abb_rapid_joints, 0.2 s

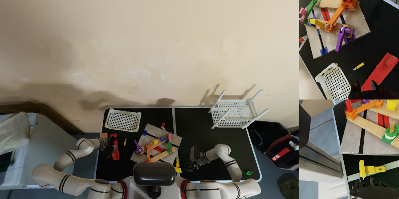R joints 4 76 -105 -95 -89 -85 -242, 161 -225 86, -17 54 -83, 93 -20 -32, 21. L joints -17 -48 123 111 95 46 -79, 322 268 151, 32 -30 -90, -64 63 -44, 34. Camera -12 21 1329, 50 0 -87, 0 -100 0
T_ROB_R: MoveAbsJ [3.9,76.5,-104.8,-94.8,-89.0,-85.5,-241.8], vmax, fine, tool0;
T_ROB_R: g_MoveTo 20.5;
T_ROB_L: MoveAbsJ [-17.0,-47.9,122.9,111.2,94.9,45.5,-79.2], vmax, fine, tool0;
T_ROB_L: g_MoveTo 33.6;

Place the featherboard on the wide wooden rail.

T_ROB_R: MoveAbsJ [4.2,77.8,-105.7,-92.9,-89.7,-85.0,-243.5], vmax, fine, tool0;
T_ROB_R: g_MoveTo 21.1;
T_ROB_L: g_MoveTo 33.9;
